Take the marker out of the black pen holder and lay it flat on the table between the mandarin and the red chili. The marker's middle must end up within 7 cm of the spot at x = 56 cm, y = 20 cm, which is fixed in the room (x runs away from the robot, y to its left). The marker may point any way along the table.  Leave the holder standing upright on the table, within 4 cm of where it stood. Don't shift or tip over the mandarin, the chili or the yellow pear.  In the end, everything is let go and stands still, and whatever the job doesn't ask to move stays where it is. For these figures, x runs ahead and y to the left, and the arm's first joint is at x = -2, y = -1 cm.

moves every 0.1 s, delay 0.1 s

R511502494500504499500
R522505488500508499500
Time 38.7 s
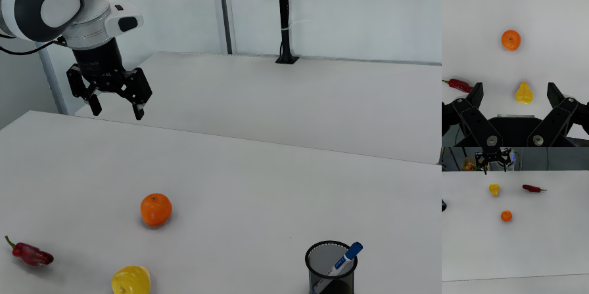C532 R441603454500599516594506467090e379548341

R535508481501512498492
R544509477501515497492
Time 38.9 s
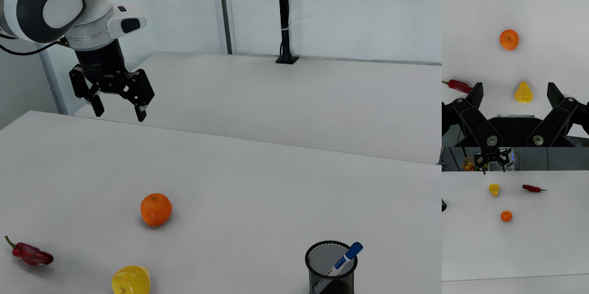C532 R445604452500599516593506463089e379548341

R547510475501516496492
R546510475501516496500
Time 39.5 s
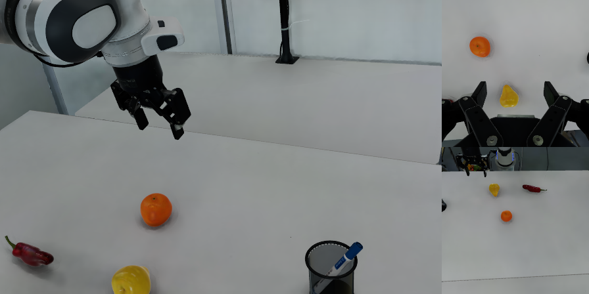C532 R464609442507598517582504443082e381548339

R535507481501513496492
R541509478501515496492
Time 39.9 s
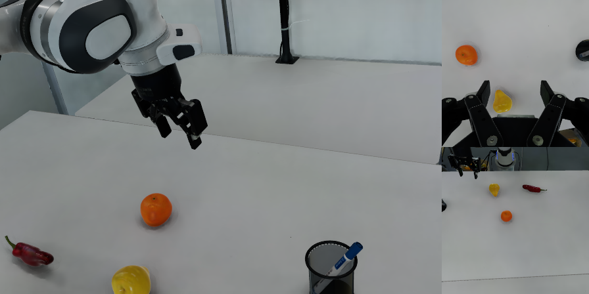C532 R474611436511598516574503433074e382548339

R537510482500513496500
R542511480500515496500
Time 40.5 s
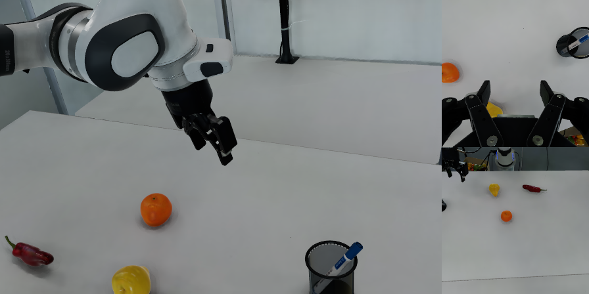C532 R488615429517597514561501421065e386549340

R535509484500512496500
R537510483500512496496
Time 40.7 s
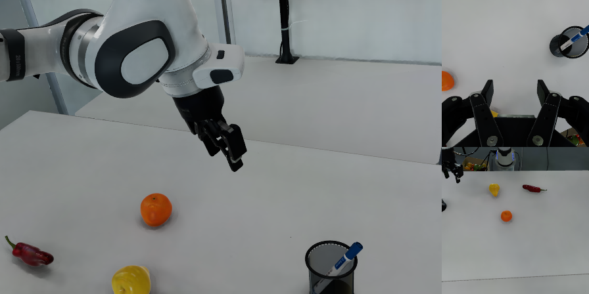C532 R493618426519597514556501417066e387550341

R539510483500513496500
R544511481500515496500
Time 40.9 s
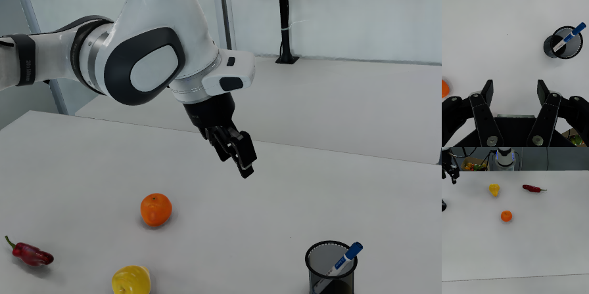C532 R497619423521597513551501414061e388550341

R537508485500512496500
R539509486500512496500
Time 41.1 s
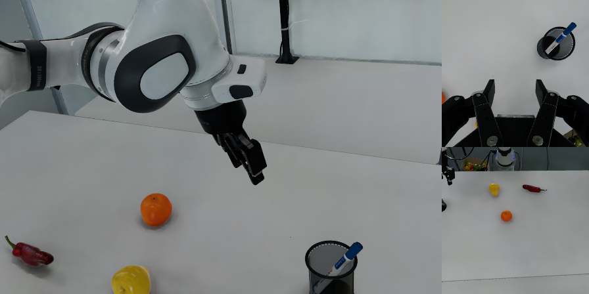C532 R503621420522597512545500411061e390551342

R541510486500513496500
R545512483500515496500
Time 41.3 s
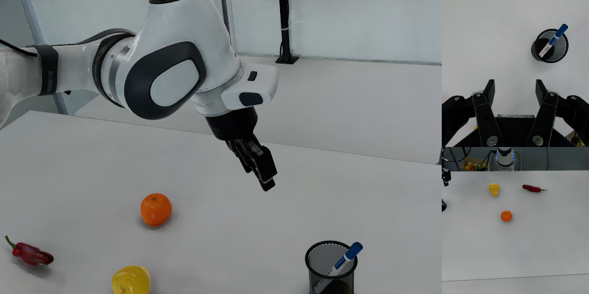C532 R507623418524597511540501408061e392552343

R538510486499512496500
R539512486499512496492
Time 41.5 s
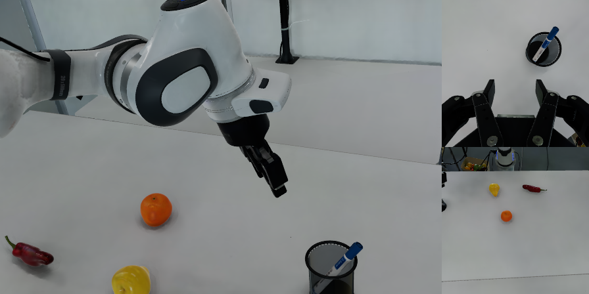C532 R512626415525596509533501406061e394553345

R541513487500513496492
R545516484500515495493
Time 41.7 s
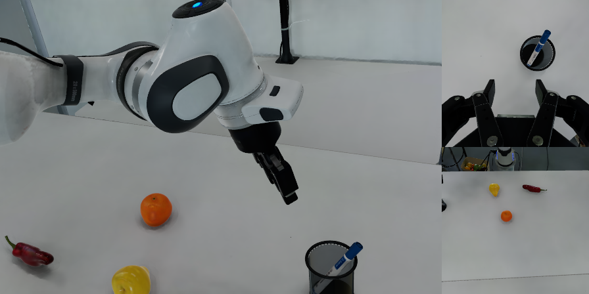C532 R516628414527596508528500404053e396554346

R538512487499512496500
R537515488499512496496
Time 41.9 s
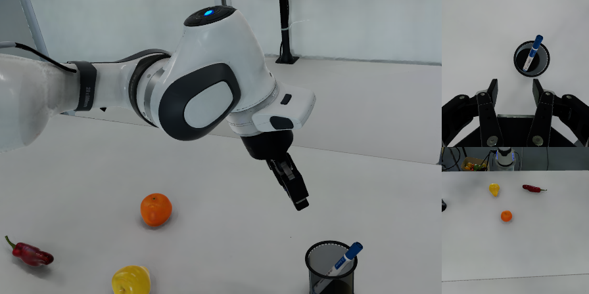C532 R521631411528596507521500402053e398555347

R536516490499511496500
R535517491500511496500
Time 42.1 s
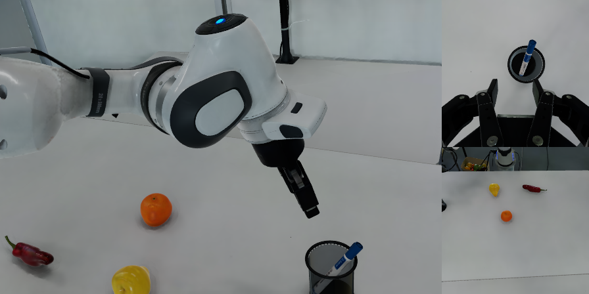C532 R525633409529596505516500401050e401557349

R533516491499510496500
R527511493499508496500
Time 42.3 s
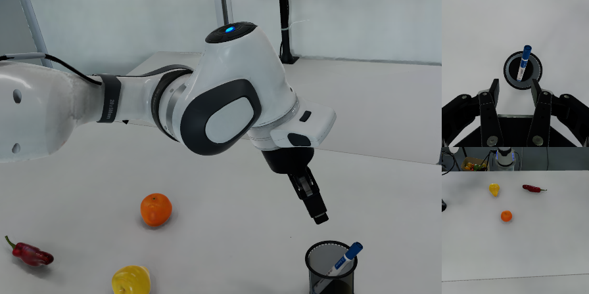C532 R529636408530595504511500401049e403558350

R523509495499507497495
R519507497499506497495
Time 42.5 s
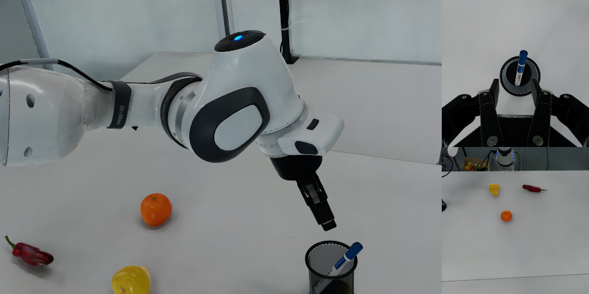C532 R531639407531595503508500400049e405560352

R517506497499506497500
R516506497499505497500
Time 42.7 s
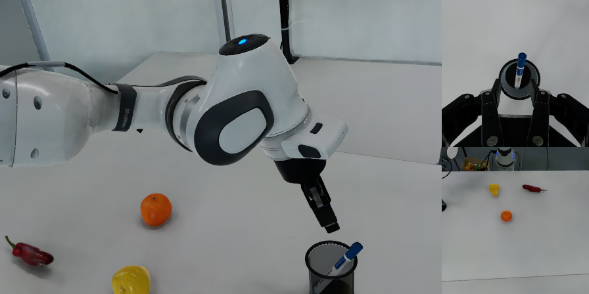C532 R532640407531595502505500400044e406560352

R516506497499505497500
R515506497499504497500
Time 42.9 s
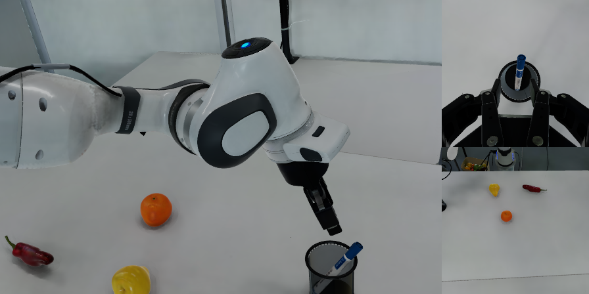C532 R533641407531595502503500400044e406561353

R515506497499504497500
R514504497499504497500
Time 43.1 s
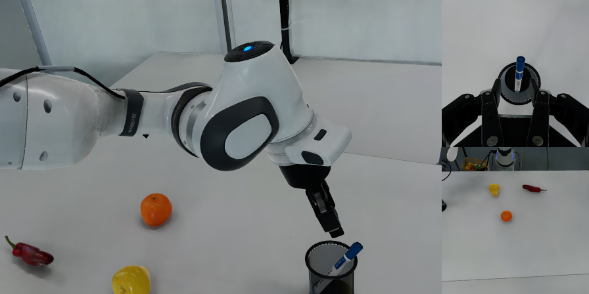C532 R534643407532595501502501400044e407562354

R512501498499503497500
R511499498499502497500
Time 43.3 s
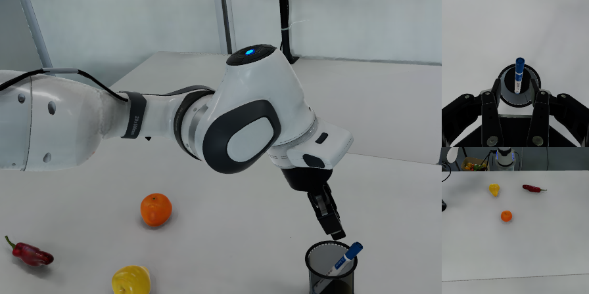C532 R535644407532595501500501400044e407562354

R510497498
R509497498
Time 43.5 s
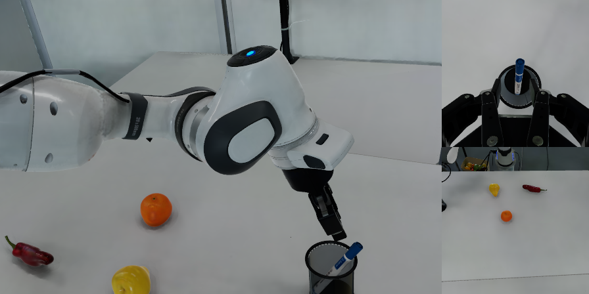C532 R535644407532595501500501400044e408562354

R509497498
R507498499
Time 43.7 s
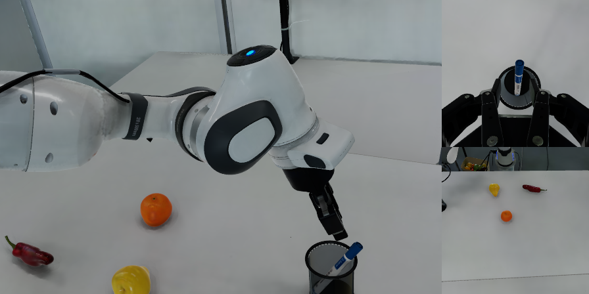C532 R536643406533594500500500400044e408562354

R505499499
R503500500
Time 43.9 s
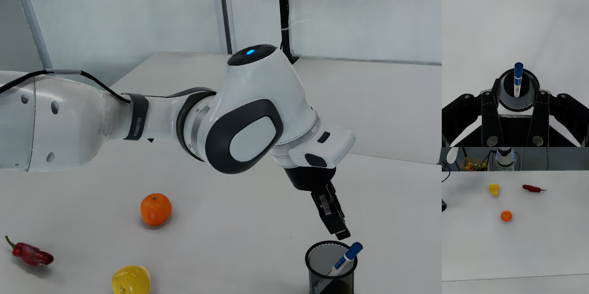C532 R537643406534594500499500400044e408563354

hold
hold
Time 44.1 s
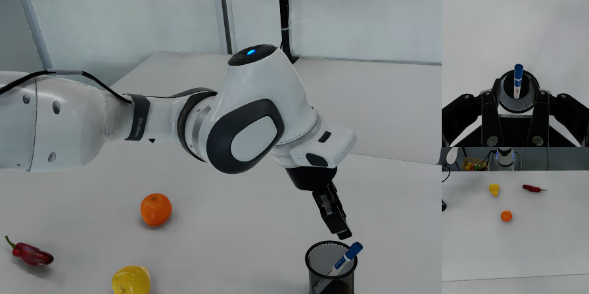C532 R537643406534594499499500400044e408563355

hold
hold
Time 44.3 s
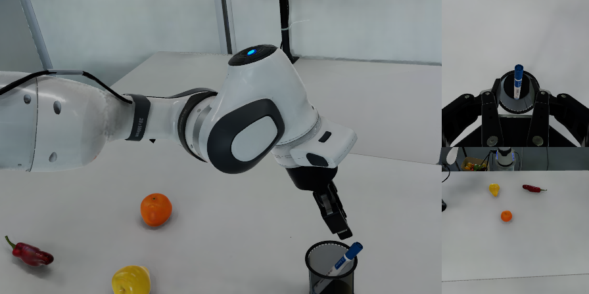C532 R538643406534594499499500400044e409563355

hold
R502508497
R506517495
R508524495
R508527496
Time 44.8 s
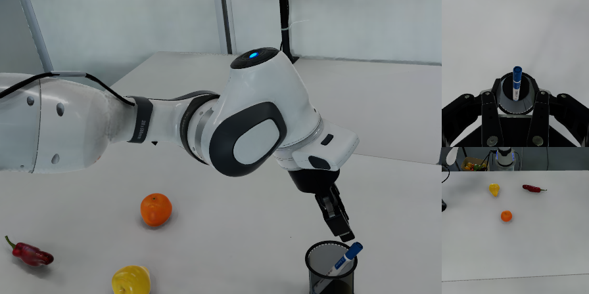C532 R539646405535594499498499400044e410564355

R506525499
R504520501
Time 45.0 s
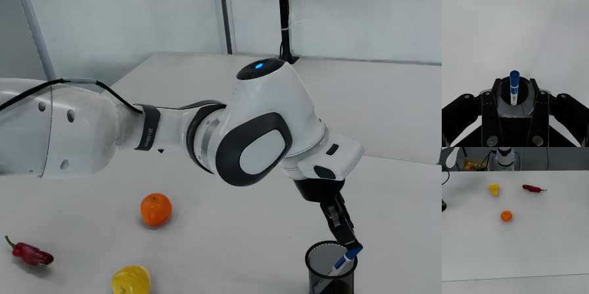C532 R541650404535594498498499400044e411566356

R502513502
R501510503
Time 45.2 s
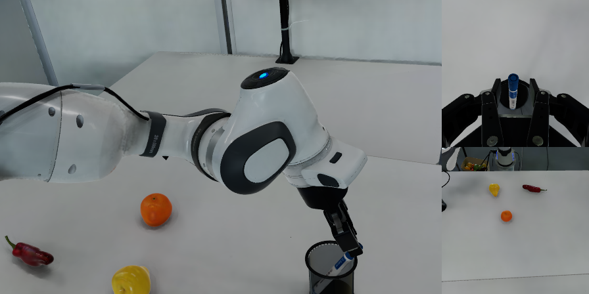C532 R542653404535594497498498400044e412567357

R500508503
R501508503502499501500
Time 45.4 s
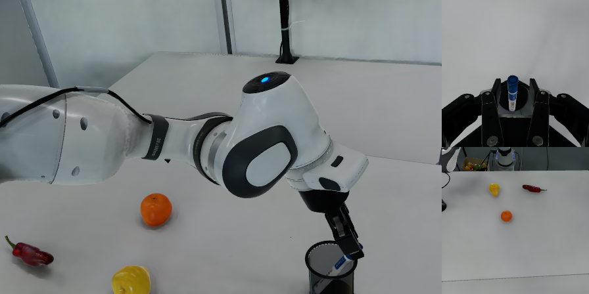C532 R542654404535594497498498400044e413567357

R500508504502499501500
R500508504502499501500
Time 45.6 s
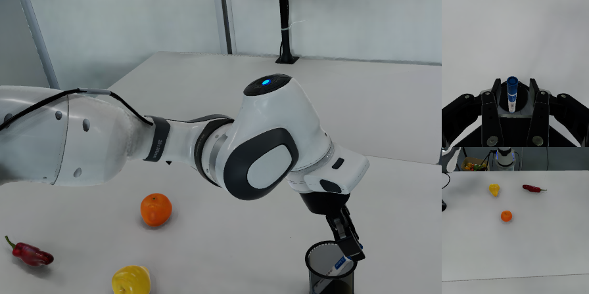C532 R542655403535593497498498400044e413567357

R500509504503499502500
R500507504503499502500
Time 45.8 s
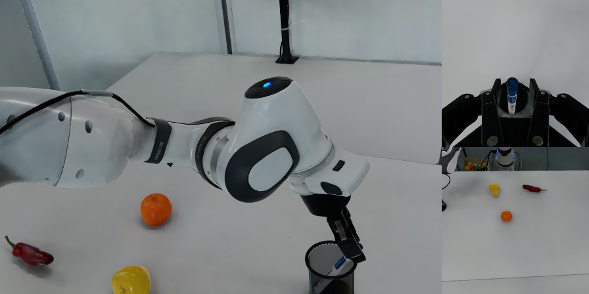C532 R543656403535593497498498400044e413568357

R499504504503499502500
R499502505503498501500
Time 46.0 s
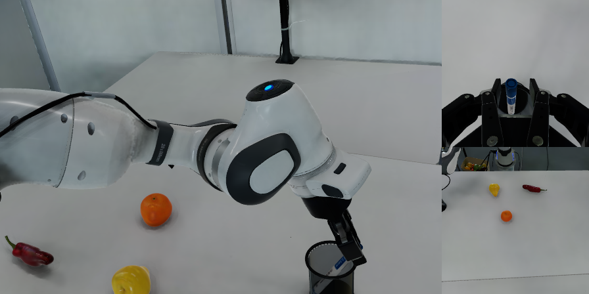C532 R543657403535594497498498400044e414568357

R498501506503498501500
R498501506503498502460
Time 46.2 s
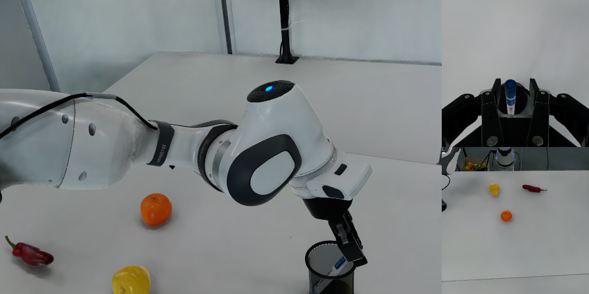C532 R543657403536593497498498400044e414568357

R497502506502498502460
R497501505502498502460
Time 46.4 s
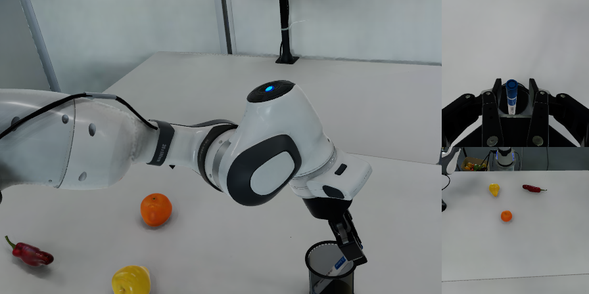C532 R543657404535594498498499400025e414568357

R498501503501499501475
R499500501501499501484
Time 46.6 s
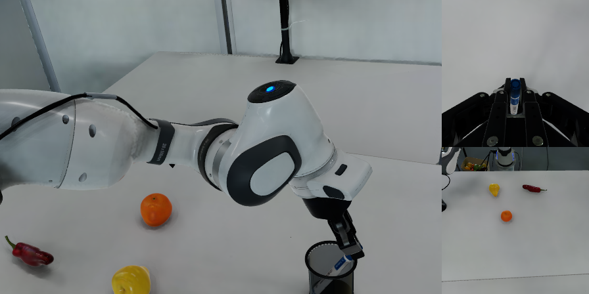C532 R543657404534594500499500400016e414568357

R499500500500500500484
R499500500500500500484
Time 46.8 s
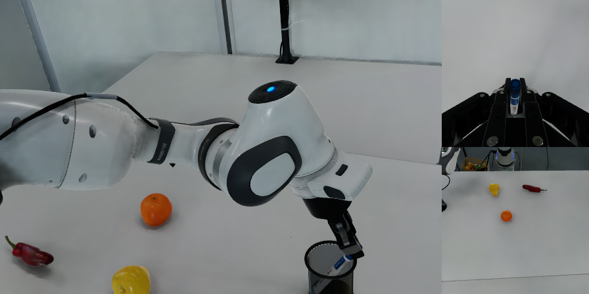C532 R543657404534594500499500400016e414568357

hold
hold
